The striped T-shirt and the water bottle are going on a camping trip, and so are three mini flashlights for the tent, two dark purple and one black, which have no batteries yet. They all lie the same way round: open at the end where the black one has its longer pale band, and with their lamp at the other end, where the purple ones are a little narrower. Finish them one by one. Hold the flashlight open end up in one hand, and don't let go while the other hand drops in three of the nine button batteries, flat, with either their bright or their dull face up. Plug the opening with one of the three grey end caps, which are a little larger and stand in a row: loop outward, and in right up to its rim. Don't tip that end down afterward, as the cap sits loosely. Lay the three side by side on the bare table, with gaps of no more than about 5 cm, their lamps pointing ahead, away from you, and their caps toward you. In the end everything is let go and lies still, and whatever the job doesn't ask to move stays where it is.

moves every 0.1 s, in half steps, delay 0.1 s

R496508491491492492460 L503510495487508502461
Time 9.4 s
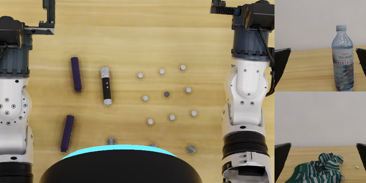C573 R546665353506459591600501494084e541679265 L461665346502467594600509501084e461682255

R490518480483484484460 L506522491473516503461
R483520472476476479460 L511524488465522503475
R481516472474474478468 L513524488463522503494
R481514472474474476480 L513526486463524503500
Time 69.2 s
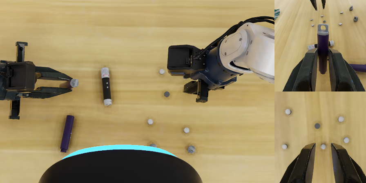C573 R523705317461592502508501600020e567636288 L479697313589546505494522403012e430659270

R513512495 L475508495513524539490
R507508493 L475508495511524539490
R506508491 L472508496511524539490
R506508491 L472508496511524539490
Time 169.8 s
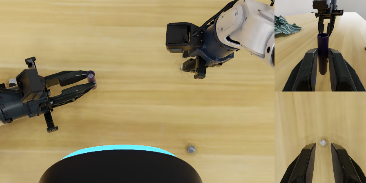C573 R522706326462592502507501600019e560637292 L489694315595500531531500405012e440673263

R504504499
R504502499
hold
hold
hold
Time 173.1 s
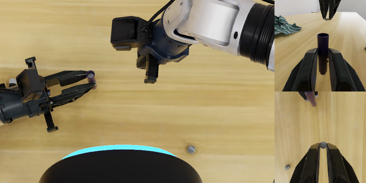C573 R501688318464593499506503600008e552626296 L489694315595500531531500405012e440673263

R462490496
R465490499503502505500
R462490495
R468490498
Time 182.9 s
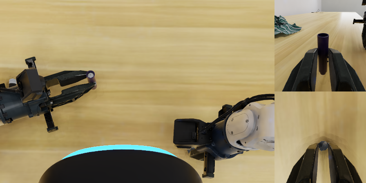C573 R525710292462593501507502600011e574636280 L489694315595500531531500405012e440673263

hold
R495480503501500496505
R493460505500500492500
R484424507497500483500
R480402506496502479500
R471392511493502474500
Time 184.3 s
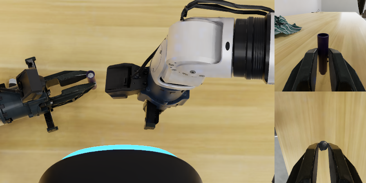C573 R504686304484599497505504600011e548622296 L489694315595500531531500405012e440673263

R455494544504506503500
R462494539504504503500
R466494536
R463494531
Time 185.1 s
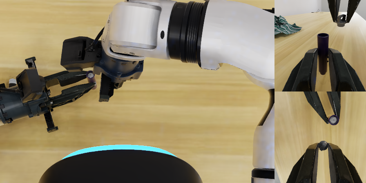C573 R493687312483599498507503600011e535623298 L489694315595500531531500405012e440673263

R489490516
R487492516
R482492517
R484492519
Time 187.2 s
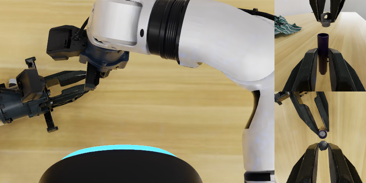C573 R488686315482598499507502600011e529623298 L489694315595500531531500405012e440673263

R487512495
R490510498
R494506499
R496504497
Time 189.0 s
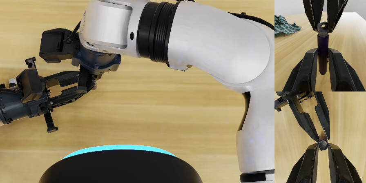C573 R486688316482598499507502600011e528625298 L489695315595500531531499405012e440673263

R500502502
R500502502
R498502502
hold
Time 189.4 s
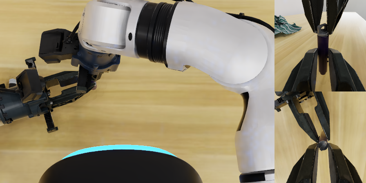C573 R486689316482598499508502600011e527625298 L489695315595500531531500405012e440673263

R496502501
R496502501
R496502501503500505500
R498502500502498513500
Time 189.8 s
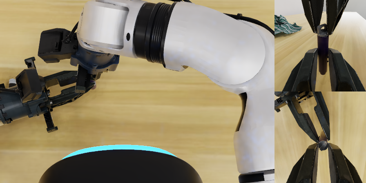C573 R485689316482598500508502600011e528625298 L489695315595500532532499405012e440673262

R498502498501498516500
R496500497503498517500
R498500498503500517500
R498500498503500517500
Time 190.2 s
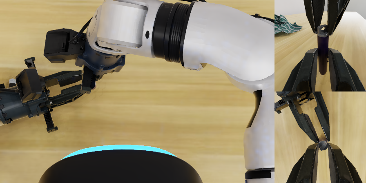C573 R485689316472596501507501600011e533627299 L488695315595500532532499405012e440673262

R499500496501498516500
R500500498502500513500
R500500498500500508500
hold
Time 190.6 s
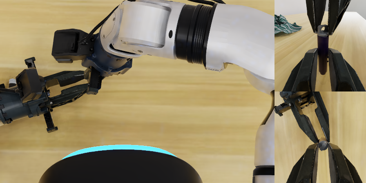C573 R485689316465594501507501600011e538628299 L489695315595500532532499405012e440673262

hold
hold
hold
R500500498500500500514
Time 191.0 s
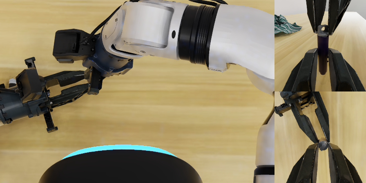C573 R485689316464593501507501600011e538628299 L489695315595500532532499405012e440673262

R500498498500500500508
R500496500
R502494502
R502486502
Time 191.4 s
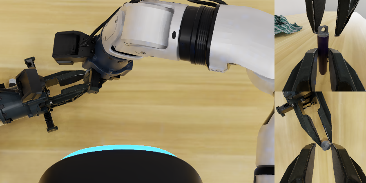C573 R485689315464593501507502600020e539628299 L489695315595500532532500405012e440673263

R504480503
R504474503502500502500
R500468498 L496506501
R498476498 L496506501
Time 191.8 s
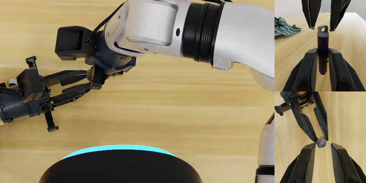C573 R487686316464593503508500600019e539627299 L489694315595499531531501405012e440673263

R496486497 L496506501
R496492499 L496506501
R496492499 L498504500
R496492501
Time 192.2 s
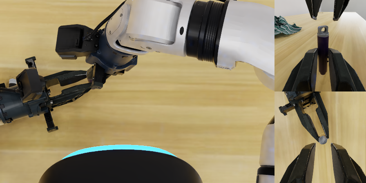C573 R487685316464593502508501600019e540626299 L489694315595500531531500405012e440673263

R496492501
R496494499
R498496500
hold
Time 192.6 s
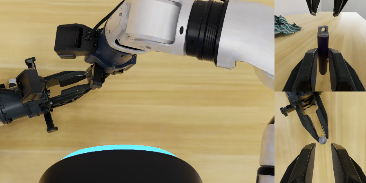C573 R486684316463593502507501600019e541625299 L489695315595500531531500405012e440673263

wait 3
R519498498
R535496497
R557502491 L496500499504508511490
R568508485 L492502498506514522490
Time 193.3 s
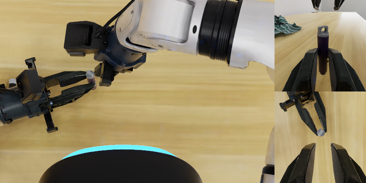C573 R492683316463593502509501600019e546624297 L488694315595500531531500405012e439672263

R558512485 L493504496507516524490
R560518484 L495508493505516525490
R565522482 L495508493507516526490
R570522485 L491506494507516526490
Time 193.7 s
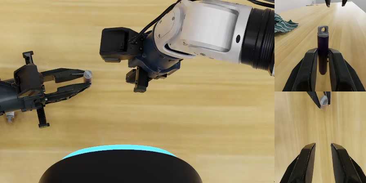C573 R504684314463593502510501600019e556624294 L487695315597513522521508403012e437669265

R565524482 L491506494508518530490
R563524480 L489508494509522535490
R554522484 L487508493511524539490
R537518487 L487510493511524539490
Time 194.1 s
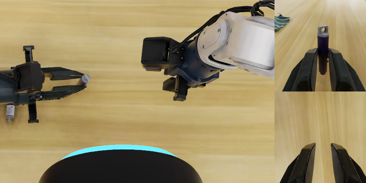C573 R516687312462593503510501600019e565625288 L485696314595530513508517402012e433665267

R518512489 L483510493511524539490
R509508494 L485510495513524539490
R503508495 L482508496513522539490
R503508496 L482508496512522541490
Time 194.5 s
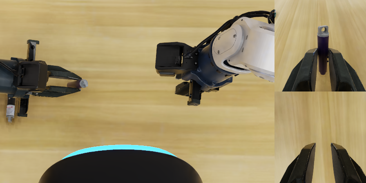C573 R518688311462593502508501600019e567625286 L482697313587550502489524404012e431660270

R503508496 L480508496510522541490
R503508496 L480508496510524541490
R501506496 L480508498513522539490
L478508498513522539490
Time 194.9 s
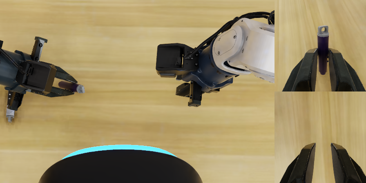C573 R518689311463593502508501600019e567625286 L480698312573568495469526408012e430656273

L478508500513522539490
L477508502512522541490
L477508502513522539490
L475508501513524539490
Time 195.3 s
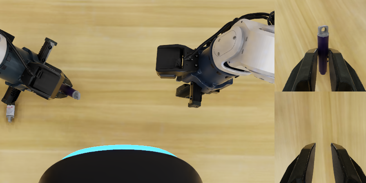C573 R518689310463593501508502600019e567625286 L477699311555583491451523416012e430653276

L473508503512530531490
L471508502511536525490
L473510503511540518490
L471510502511540518490
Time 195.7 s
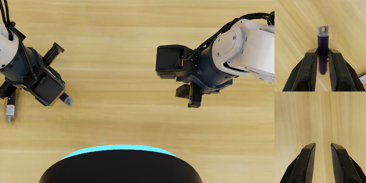C573 R518689310463593501507502600019e567625286 L473701310539591486431519430012e431651279

L471510504509540518490
L471510504509542518490
L471512504509542518490
L471512504511542518490e510478522
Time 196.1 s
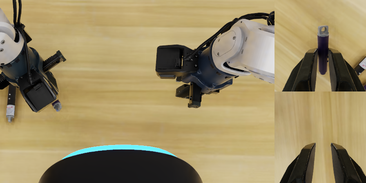C573 R518689310463593501507502600019e567625286 L469703310527595482414515451012e433650282

L471510504511540518490e510476522
L471512502509540518490
L469516500506540520490
L473512505509542518490
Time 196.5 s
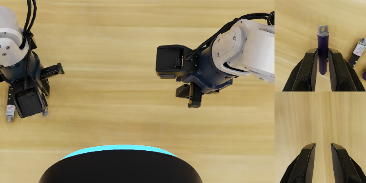C573 R518689310463593501507502600019e567625286 L465705310513597482404508475012e435648285

L476512505513536517490
L478512506516528513490
L487510505515520509490
L489510506515514505490
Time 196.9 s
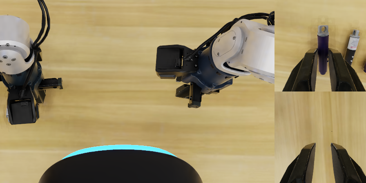C573 R518689310463593501507502600019e567625286 L462708309502599486400501494012e436648285

L493510507518510502490
L495510507520508502490
L498506510518506502490
L498500512514502501490
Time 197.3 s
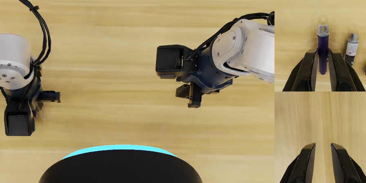C573 R518689310463593501507502600019e567625286 L462711308501600494400501501012e434649283

L497496514508500502490
L495494513506498501490
L498496512
L496496511
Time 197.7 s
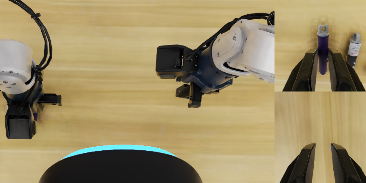C573 R518689310463593501507502600019e567625286 L462711308501600496400501501012e433650282

L496496509
L496496507
L497498505
hold
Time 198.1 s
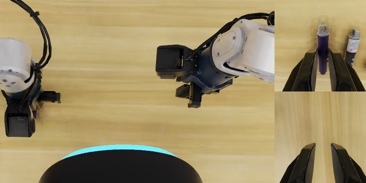C573 R518689310463593501507502600019e567625286 L461710309501600497400501501012e433649282

hold
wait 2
L500500500500500500514
L500500500500500500509
L500500500500500500506
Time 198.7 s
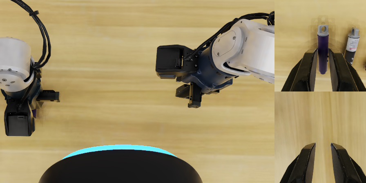C573 R518689310463593501507502600019e567625286 L461710309501600497400501500021e433649282

hold
hold
hold
L501500486
L502502472
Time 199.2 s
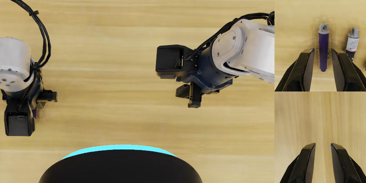C573 R518689310463593501507502600019e567625286 L461710309501600498400501500021e432649281

L503502454
L505502446
L507500453
L507500465
